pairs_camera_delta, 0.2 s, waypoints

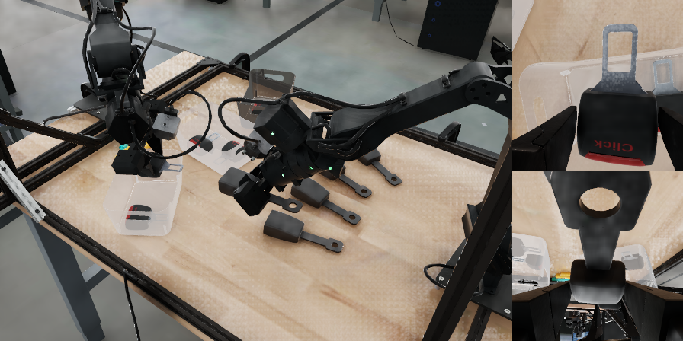R -17 24 849, -62 27 74, -49 60 -63, 50. L -204 -18 910, 17 66 73, -18 75 -64, 51. Camera 705, 0 -76 -65

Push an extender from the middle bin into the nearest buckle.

R: rotation rx=+0.0 ry=+0.0 rz=+0.1 grip=-42 | L: position x=+37 y=+6 z=-9 rotation rx=-0.4 ry=+7.8 rz=+4.4 grip=-40
